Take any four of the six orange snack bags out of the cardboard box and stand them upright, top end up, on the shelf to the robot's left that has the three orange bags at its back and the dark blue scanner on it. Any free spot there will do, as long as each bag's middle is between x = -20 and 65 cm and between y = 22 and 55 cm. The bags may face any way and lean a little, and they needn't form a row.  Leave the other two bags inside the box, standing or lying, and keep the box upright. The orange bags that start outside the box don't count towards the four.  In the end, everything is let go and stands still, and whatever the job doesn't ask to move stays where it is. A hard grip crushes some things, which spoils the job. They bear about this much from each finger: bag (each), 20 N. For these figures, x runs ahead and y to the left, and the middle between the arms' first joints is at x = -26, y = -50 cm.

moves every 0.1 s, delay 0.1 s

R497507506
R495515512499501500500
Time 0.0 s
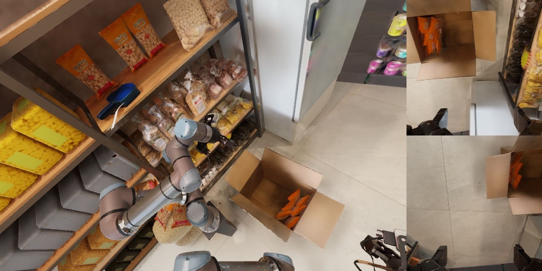C551 R580676244539586532431505573087 L471680364534588534430499572088

R489532525498502501495
R484546536497502501495
R479562548497503501491
R475574557496504501491
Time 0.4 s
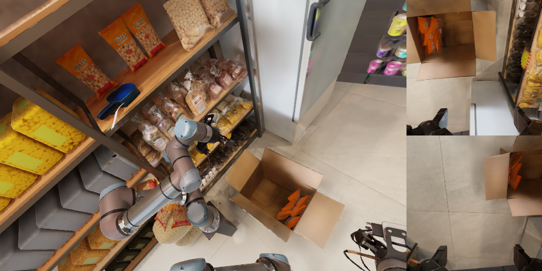C551 R578684251539587530432505574085 L471680364534588534430499572088

R472582564496504501488
R469586567496504501491
R468588569496504501488
R467589569496504501490
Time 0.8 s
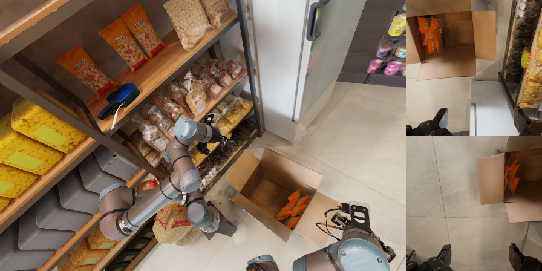C551 R572704266539589525435507575076 L471680364534588534430499572088

R467590570495505501488
R467590570495505501491
R467590570495505501488
R467590569495505501491
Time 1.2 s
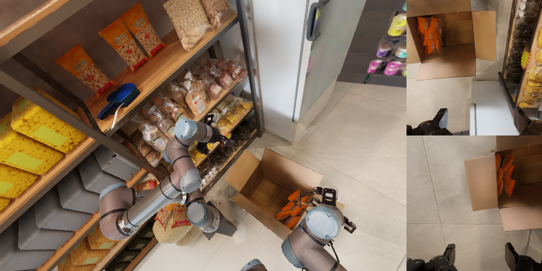C551 R564725283539590520438509578067 L471680364534588534430499572088

R467590569495504501489
R467590569495504501491
R467591568495504501489
R468591569496504501491
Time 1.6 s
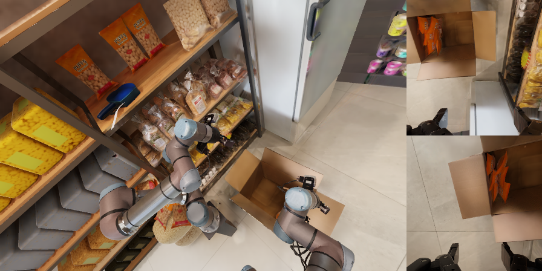C551 R557747300538591515440512579058 L471680364534588534430499572088

R470593566496505501488
R471595564496505501491
R474599559495505501488
R476602556495505501490
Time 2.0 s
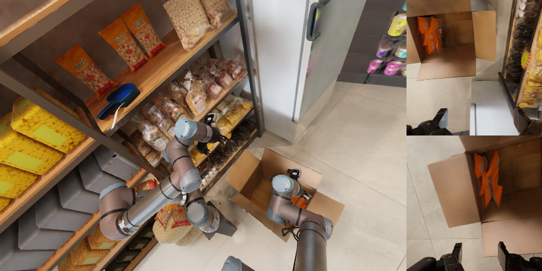C551 R551767314538592511443514581050 L471680364534588534430499572088

R479605550496504501490
R482608546496504501492
R485610540497502501494
R488612535
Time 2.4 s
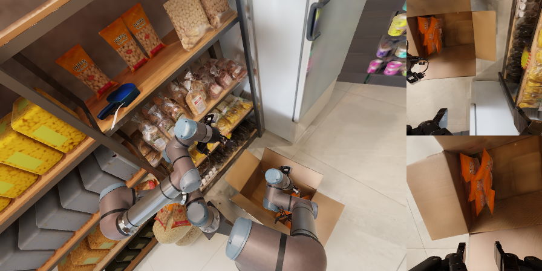C551 R546791327537593506446517582040 L471680364534588534430499572088

R491615528
R494616523
R497617517
R500618512
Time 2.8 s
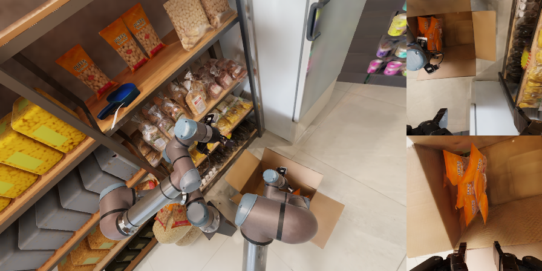C551 R543818334537593504446517582038 L471680364534588534430499572088

R502613507
R503608504
R503590502
R503573500
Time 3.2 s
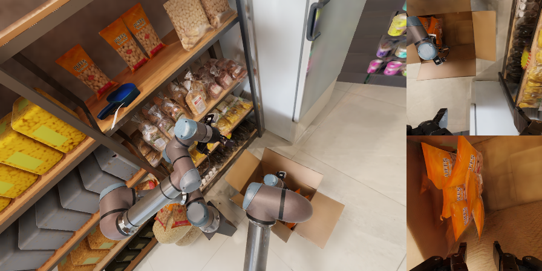C551 R543849337537593504446518582038 L471680364534588534430499572088

R503549500
R502530500
R501516500
R501508500
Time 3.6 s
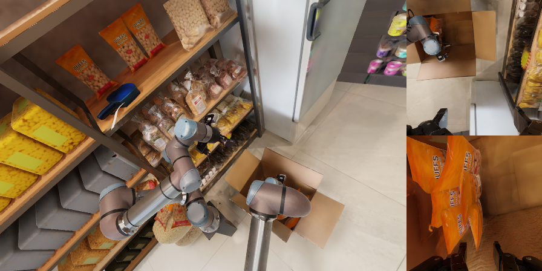C551 R544860337537593504446518582038 L471680364534588534430499572088

R501504500
R501502500
hold
hold
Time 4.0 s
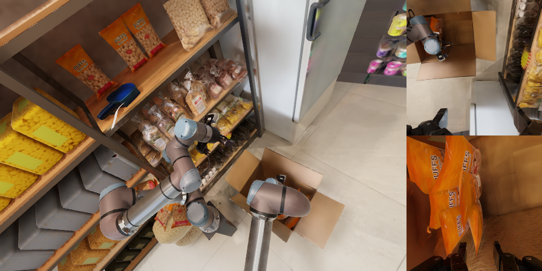C551 R544861337537593504446518582038 L471680364534588534430499572088

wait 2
R503508500
R507517500
R515535501
R521551502
R526562502
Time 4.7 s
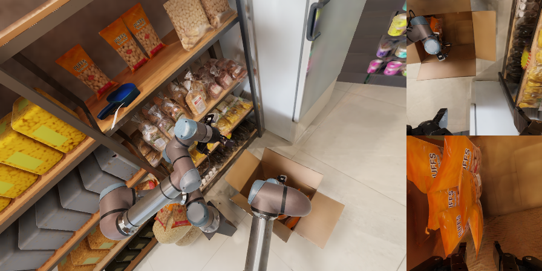C551 R547866337537593504446518582038 L471680364534588534430499572088

R528568502500501500500
R526565502
R524560502
R522555501
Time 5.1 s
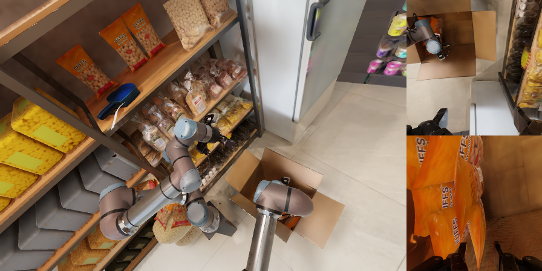C551 R552880338537593504446518583038 L471680364534588534430499572088

R521552501
R518547501
R517543501
R512532501
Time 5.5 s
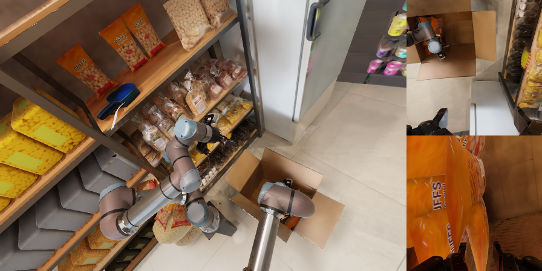C551 R558894338537593504447518583038 L471680364534588534430499572088

R508521501
R504512500
R502506500
R500503499
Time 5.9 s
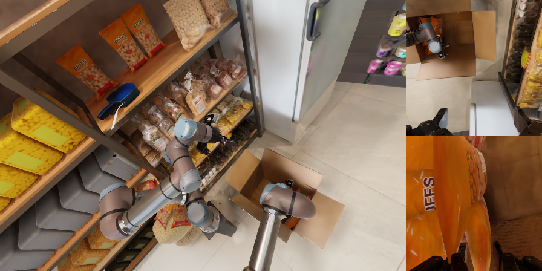C551 R560899338537593504447517583038 L471680364534588534430499572088

hold
hold
hold
hold
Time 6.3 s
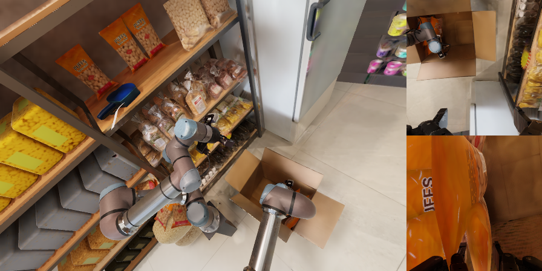C551 R560899338537593504447518583038 L471680364534588534430499572088

hold
R500499500500500500485
R500499500500500500485
R500499501500500500485
hold
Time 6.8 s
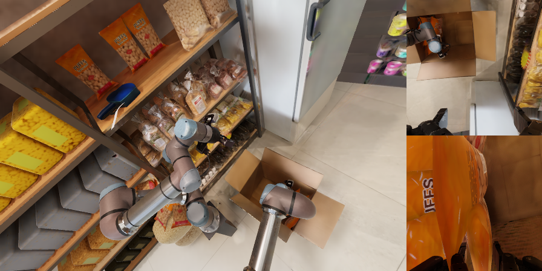C551 R560899338537593504447518583035 L471680364534588534430499572088

R500499502501500500491
R501499502
R501499502
hold
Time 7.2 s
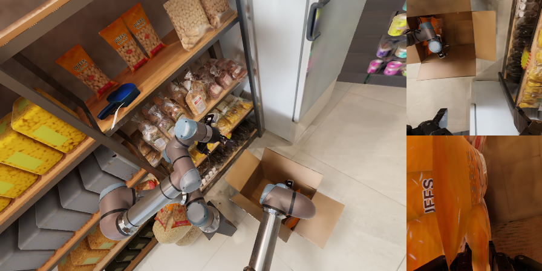C551 R560899338537593504447517583024 L471680364534588534430499572088

hold
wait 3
R495494498
R490487497
R487473497
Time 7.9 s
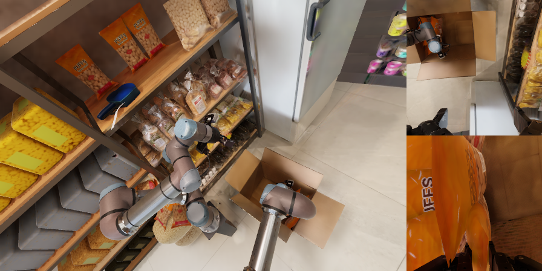C551 R560898338537593505447517583023 L471680364534588534430499572088

R485461498
R485440498
R485423498
R487407498
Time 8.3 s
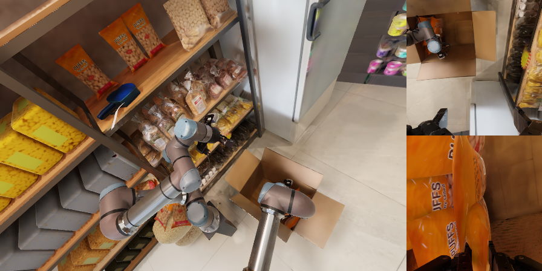C551 R557890338537593505447517583023 L471680364534588534430499572088

R489397497
R492391497
R495388497
R496387498
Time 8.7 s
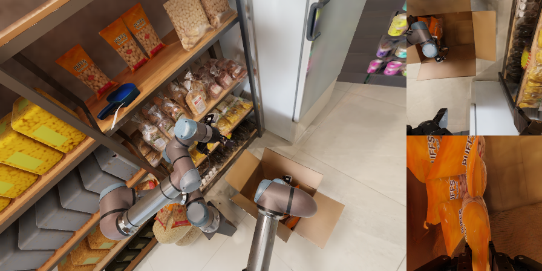C551 R554866338537593505447517583023 L471680364534588534430499572088

R497387498
R498386498 L508503497502501497500
R498386498 L516507495504503493500
R499386498 L528512490507505488500
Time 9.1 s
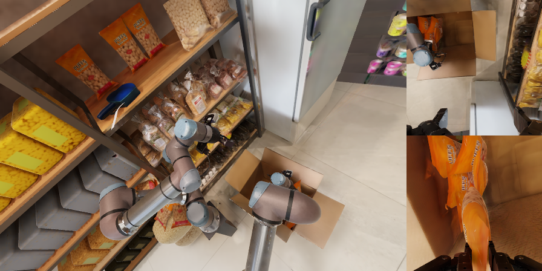C551 R554838338537593505447517583023 L471680364534587534430499572088

R499386499 L537516487509507485500
R500386501 L544519484511508482494
R500386502 L548521483512509480494
R501386505501503501500 L549521482512509479492
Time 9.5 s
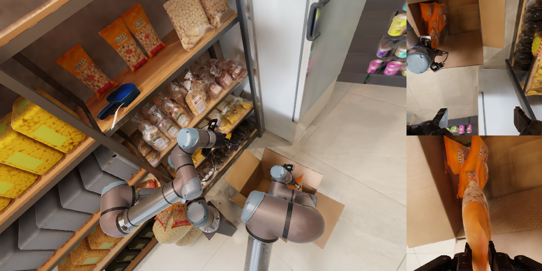C551 R554811338537593505447517583023 L479683361546580538434502575088

R502386506502506501500 L550522482512510479490
R504386510504509502500 L550522481513510479493
R505385512505512502500 L550522481513510479495
R506386514505513503500 L550522481513510479494
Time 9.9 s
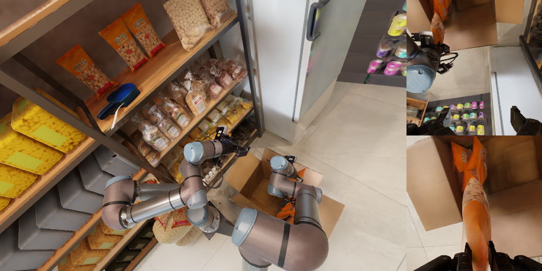C551 R555780340536593505451514586023 L493689356564565542442505581079

R506386516506513503500 L550521480513510478500
R507386517506513503500 L550522480512510478495
R507386518506514503500 L549522480512509478500
R507385517506514503500 L548522480512509479494
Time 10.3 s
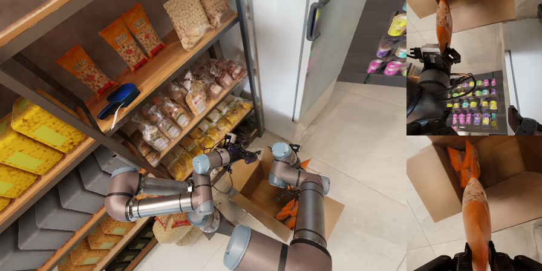C551 R557753344534594505461509591023 L506694352578547542450506587075

R506385516506514503500 L548522481513509479495
R505385514505512503500 L547522481513509479494
R505385512504510503500 L547522481513510479495
R503390509503507502500 L547522481513510479494
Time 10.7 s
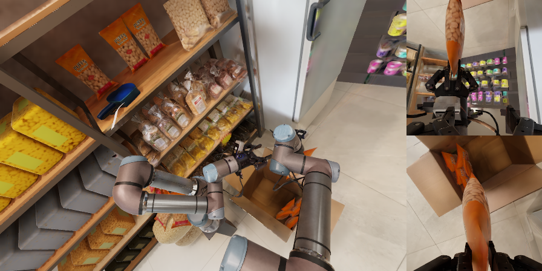C551 R558725348533594506471504596023 L518699347588528539458505591070

R502396506502505501500 L547522480513510479500
R501414503501503501500 L543521482512509481495
R500430501 L538519483511508482500
R500453500 L527514488508506487500
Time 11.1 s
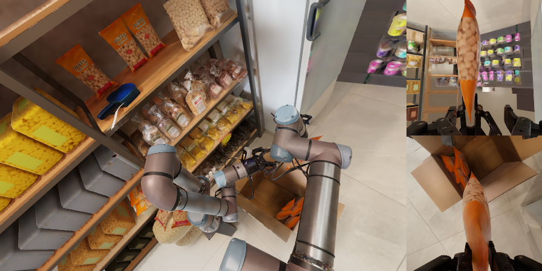C551 R559702350532595506474502597023 L530704343594508534466502594065

R500471500 L517509492505504491500
R500485500 L509506496503502495500
R500493500 L504503498
R500497500 L502501499
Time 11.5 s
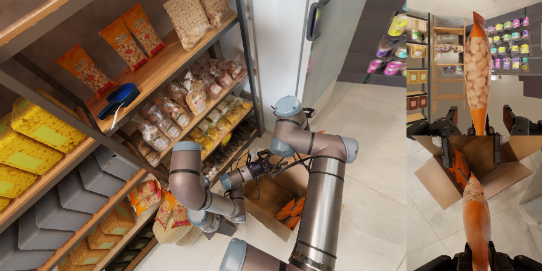C551 R559695350532595507475502597023 L533706341595501531469500595064

hold
hold
hold
hold
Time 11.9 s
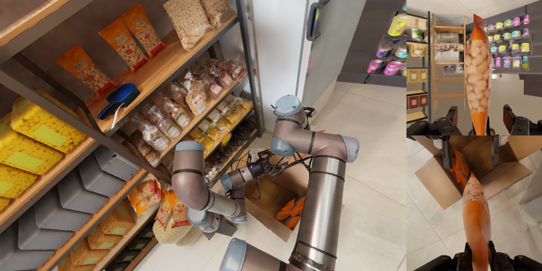C551 R559694350532595506475502597023 L534706341595499531469500595064

R500502501
hold
hold
hold
hold
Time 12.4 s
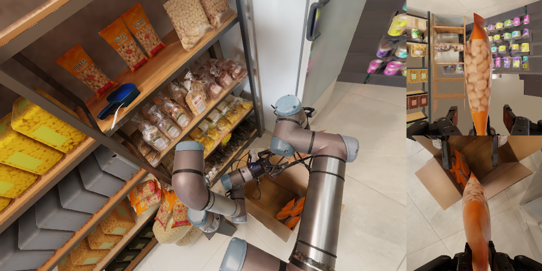C551 R559695350531595506475502597023 L534706340595500531469500595064

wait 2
L507499504500501502500
L514498509500502505500
L530496516500503508500
L544495522500504510500
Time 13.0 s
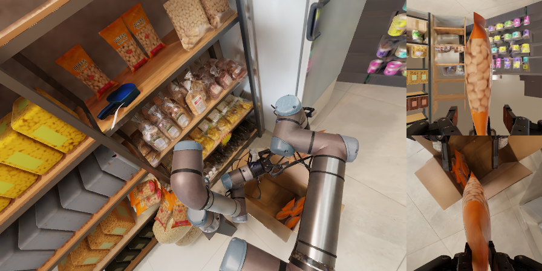C551 R559695350531595506475502597023 L535706341595501530470499595064

L555497524500503508500
L562499525500503506500
L557501521500502503500
L551504517
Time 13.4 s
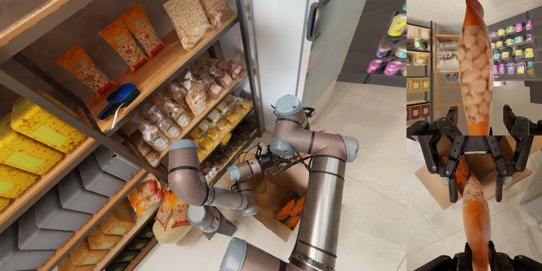C551 R559695350531595506475502597023 L549705347596508527473497596064

L535504512
L523503508
L512502504
L506502502
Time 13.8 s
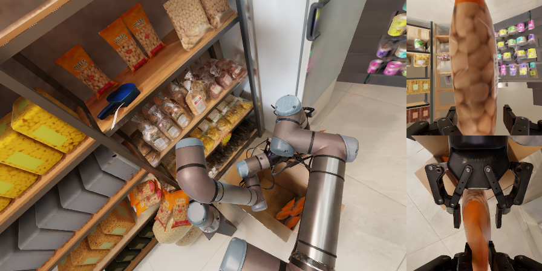C551 R559695350531595506475502597023 L557706350596509527473497596064

L503501501
L502501501
hold
hold
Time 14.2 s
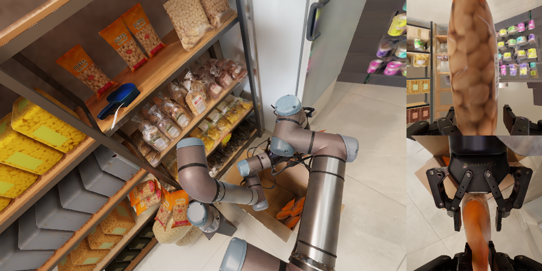C551 R559695350531595506475502597023 L558706350596509527473497596064

hold
hold
hold
L499500500500500500475
L499500500500500500475
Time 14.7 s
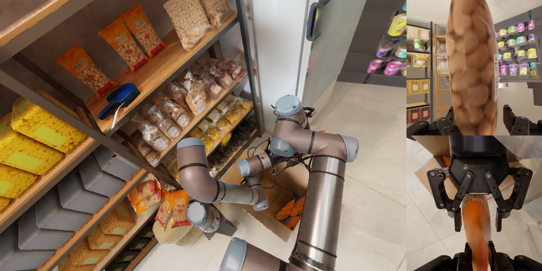C551 R559695350531595506475502597023 L558706350596509527473497596064

L499500500500500500475
hold
L500500499500500500484
hold
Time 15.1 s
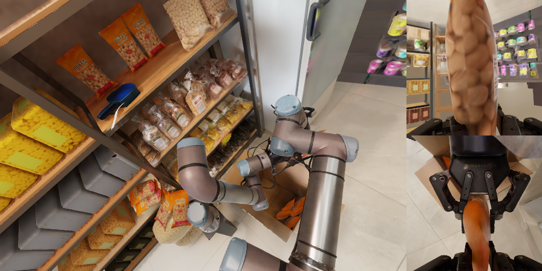C551 R559695350531595506475502597023 L558706350596509527473497596039

hold
hold
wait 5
R500500500500500500521
R500500500500500500521
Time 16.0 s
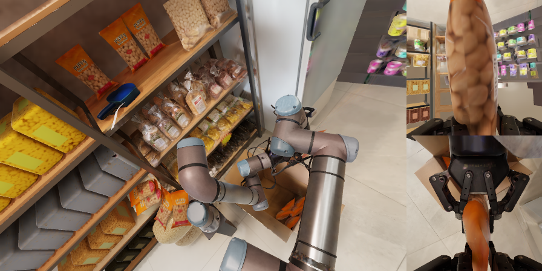C551 R559695350531595506475502597023 L558706350596509527473497596039

R500489500500500500521
R500479500500500500521
R500458500500500500514
R500442500
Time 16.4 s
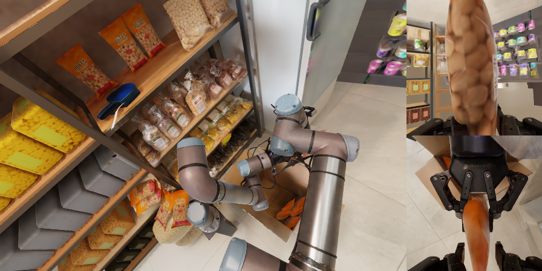C551 R559692350531595506475502597044 L558706350596509527474497596039

R500440500
R500444500
R500459500
R500474500
